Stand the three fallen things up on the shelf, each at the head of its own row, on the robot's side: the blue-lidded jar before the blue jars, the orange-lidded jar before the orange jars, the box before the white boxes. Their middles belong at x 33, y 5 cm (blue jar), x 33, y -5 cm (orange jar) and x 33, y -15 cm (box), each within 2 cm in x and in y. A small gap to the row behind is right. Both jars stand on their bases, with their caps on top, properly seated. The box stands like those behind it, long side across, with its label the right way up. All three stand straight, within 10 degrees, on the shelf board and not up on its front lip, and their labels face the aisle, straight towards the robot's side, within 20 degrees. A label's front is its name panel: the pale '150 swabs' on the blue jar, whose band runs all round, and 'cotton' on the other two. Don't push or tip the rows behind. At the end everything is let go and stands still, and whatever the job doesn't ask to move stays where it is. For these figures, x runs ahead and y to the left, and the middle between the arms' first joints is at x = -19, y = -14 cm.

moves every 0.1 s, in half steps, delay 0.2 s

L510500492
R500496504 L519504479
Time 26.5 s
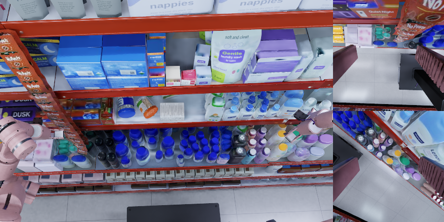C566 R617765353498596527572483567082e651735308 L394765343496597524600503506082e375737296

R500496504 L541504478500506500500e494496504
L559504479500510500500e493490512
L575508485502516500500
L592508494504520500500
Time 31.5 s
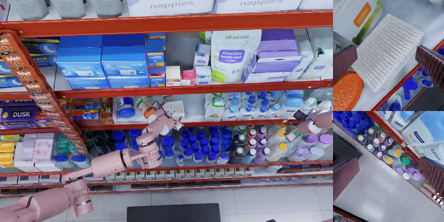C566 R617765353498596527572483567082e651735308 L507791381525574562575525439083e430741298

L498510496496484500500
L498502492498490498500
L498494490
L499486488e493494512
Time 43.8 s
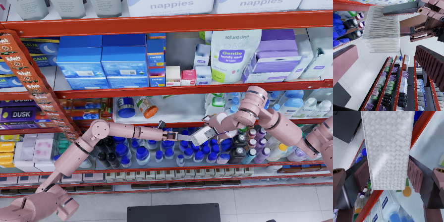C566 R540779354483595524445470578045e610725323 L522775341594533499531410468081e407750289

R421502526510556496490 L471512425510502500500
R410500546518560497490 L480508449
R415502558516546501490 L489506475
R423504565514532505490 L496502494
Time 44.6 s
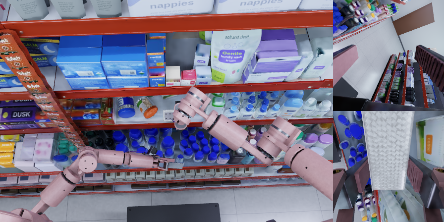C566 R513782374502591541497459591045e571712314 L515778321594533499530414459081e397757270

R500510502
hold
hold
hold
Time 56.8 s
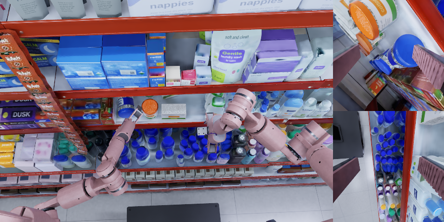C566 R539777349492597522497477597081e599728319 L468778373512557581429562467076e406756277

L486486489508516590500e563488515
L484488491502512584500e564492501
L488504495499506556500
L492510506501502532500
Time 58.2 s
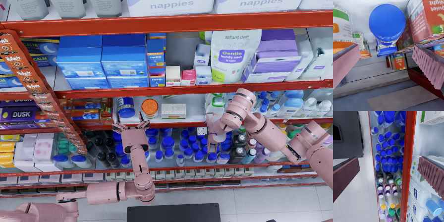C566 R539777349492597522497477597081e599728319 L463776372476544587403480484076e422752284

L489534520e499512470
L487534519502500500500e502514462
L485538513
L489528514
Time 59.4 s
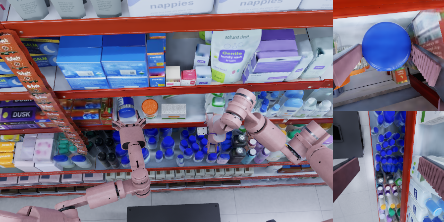C566 R539777349492597522497477597081e599728319 L459789379477543587403481484070e422755277

L500500500500500500494
L506498500500500500504
L510498502
L510500502
L510500500e515500489
L506500500500500500514e513502489
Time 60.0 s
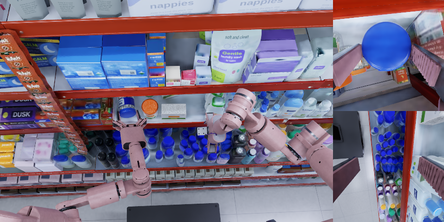C566 R539777349492597522497477597081e599728319 L461789379477543587403480484070e423755277

L500502500500500500505
hold
hold
hold
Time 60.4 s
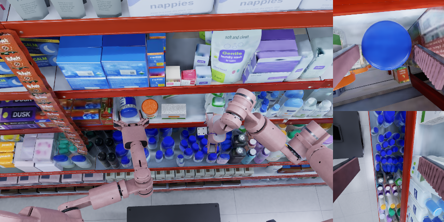C566 R539777349492597522497477597081e599728319 L462789380477543587403481484077e424755276

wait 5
L500502500498500492506
L498504500499502484506
L496508502499502474505
L496514502497502468500
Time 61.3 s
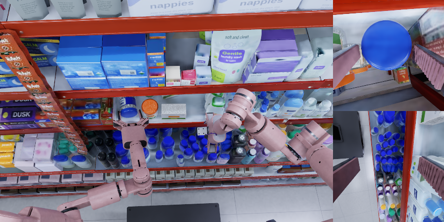C566 R539777349492597522497477597081e599728319 L462789380479544587402484485078e423755275

L496514504497502476500
L496512506499500484500
L498508506499500488500
L500508504498500492500
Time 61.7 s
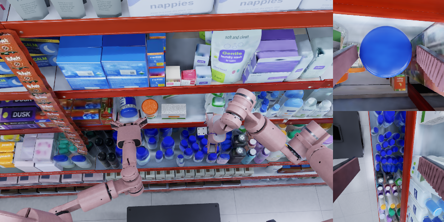C566 R539777349492597522497477597081e599728319 L461792381490548587401504486081e416757273

L500504502500500496460
L500500500500500500460
L500500500500500500460
L500500500500500500460
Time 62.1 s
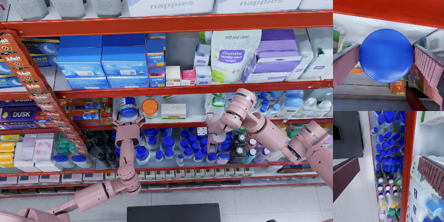C566 R539777349492597522497477597081e599728319 L461792382492549587401508486071e415757273

L500500500500500500460
L500500500500500500460
hold
hold
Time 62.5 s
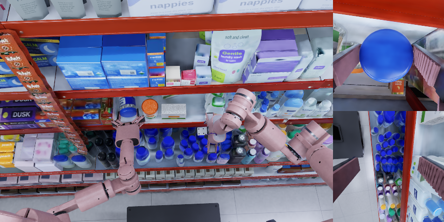C566 R539777349492597522497477597081e599728319 L461792382492549587401508486070e415757273

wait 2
L502492500
L502486500
L500472500
L500460500500500498490
L506442496505496474490
L510430492510492454490
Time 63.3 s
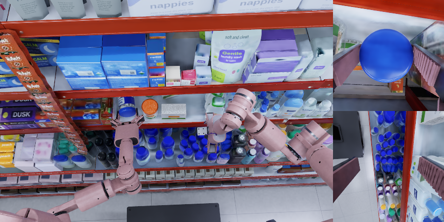C566 R539777349492597522497477597081e599728319 L460789381491550586401507486070e415757272

L513456485511488430490
L515484481512486410490
L507504480500486408490e447510441
L505510484490486407490e454504456
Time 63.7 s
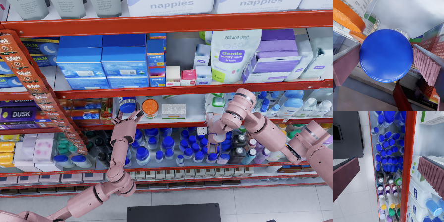C566 R539777349492597522497477597081e599728319 L465777379509542590420558482070e410759264

L502502492476484411490
L496504494464484414490
L498494500458478416490
L494496502450476422490
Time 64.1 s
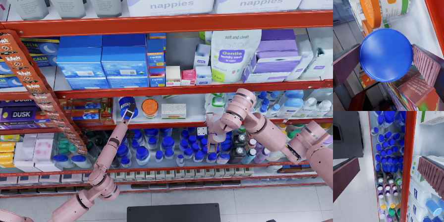C566 R539777349492597522497477597081e599728319 L466779376526544586469588465070e404760257

L496488508443472429490e507492558
L494488510439466435490e525488573
L495484516438456445490
L493488516436448455490
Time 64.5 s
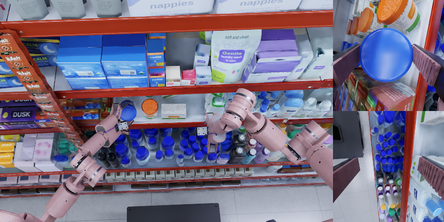C566 R539777349492597522497477597081e599728319 L464780376538559572528567431070e407759264

L499486518439444467490
L499490520443444477490
L501496516465464486490e537460564
L501506512484480493490e503482532
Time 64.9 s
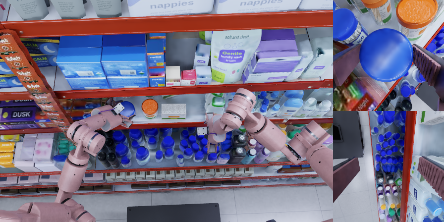C566 R539777349492597522497477597081e599728319 L462779378533578553571517431070e421752281

L498510504492490498490
hold
hold
hold
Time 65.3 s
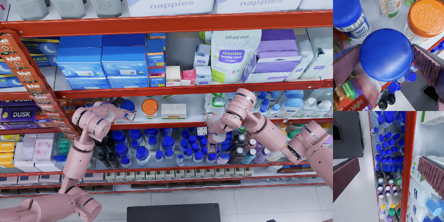C566 R539777349492597522497477597081e599728319 L462780380529583547581505441070e426747289

hold
L502502500
L502506502
L502508502
L500508500
L500506498e484502503
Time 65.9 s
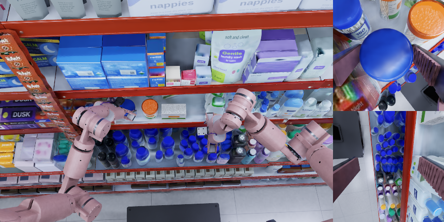C566 R539777349492597522497477597081e599728319 L462780380530583547581505441070e426747289

L500504498e482502505
L498502500500500502514
L500502500500500502510
L500500500500500500509
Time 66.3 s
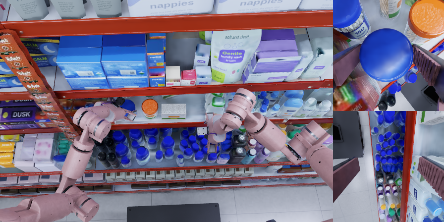C566 R539777349492597522497477597081e599728319 L462781380529583547581505441070e424748289

hold
hold
hold
hold
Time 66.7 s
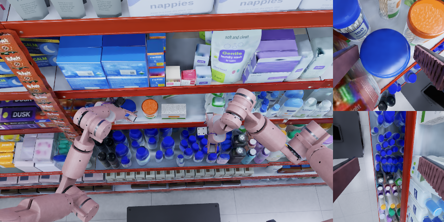C566 R539777349492597522497477597081e599728319 L463781380529583547581505441078e424748289

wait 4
L500496496
L498490494
L497480486
L495470480
L488462455
L481456435e493510488
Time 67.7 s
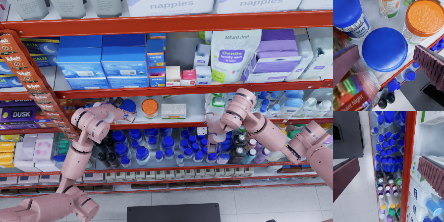C566 R539777349492597522497477597081e599728319 L462778378529583547581505441078e424748289

L480478419e483520469
L476498413498500500500
L481504431
L488500453
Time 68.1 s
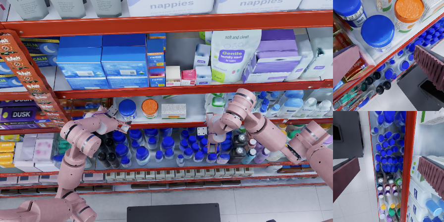C566 R539777349492597522497477597081e599728319 L458772364529583547581505441078e423751284

L495500476
L500502494
hold
hold
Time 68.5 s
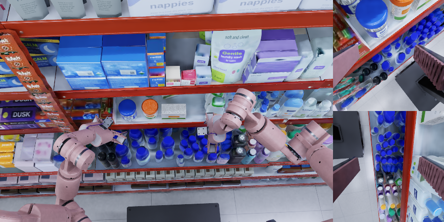C566 R539777349492597522497477597081e599728319 L455772356529583547581504441078e422753279

hold
hold
hold
hold
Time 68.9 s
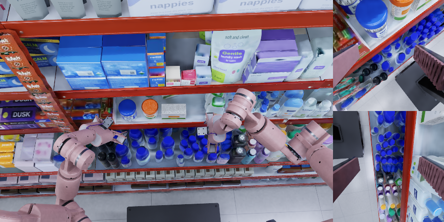C566 R539777349492597522497477597081e599728319 L455772356529583547581504441078e422753279

hold
hold
hold
hold
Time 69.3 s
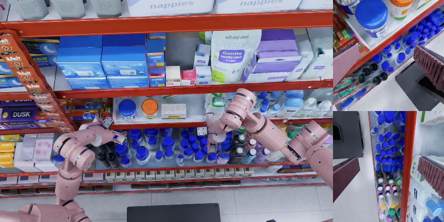C566 R539777349492597522497477597081e599728319 L455772356529583547581504441078e422753279

hold
hold
hold
hold
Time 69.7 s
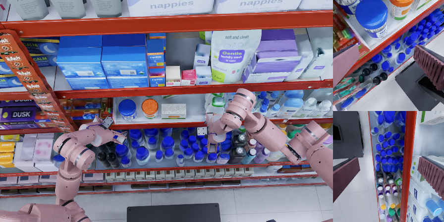C566 R539777349492597522497477597081e599728319 L455772356529583547581504441078e422753279

done
